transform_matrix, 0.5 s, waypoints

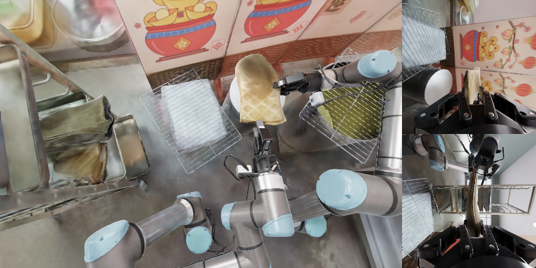R 571 -45 703, -4 100 -7, 0 7 100, 34. L 422 44 722, 95 -12 -31, 31 6 95, 40. Camera 293 288 1302, 21 -8 -97, -11 -99 6
right matrix: -0.999 -0.001 -0.037 0.571 -0.037 0.067 0.997 -0.045 0.002 0.998 -0.067 0.703; gripper: 0.034
left matrix: 0.091 0.314 0.945 0.422 0.991 0.061 -0.116 0.044 -0.094 0.948 -0.305 0.722; gripper: 0.040

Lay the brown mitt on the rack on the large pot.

right matrix: -0.865 0.034 0.501 0.684 0.500 -0.037 0.865 -0.148 0.048 0.999 0.016 0.698; gripper: 0.000
left matrix: 0.094 0.306 0.947 0.415 0.991 0.061 -0.118 0.046 -0.094 0.950 -0.298 0.724
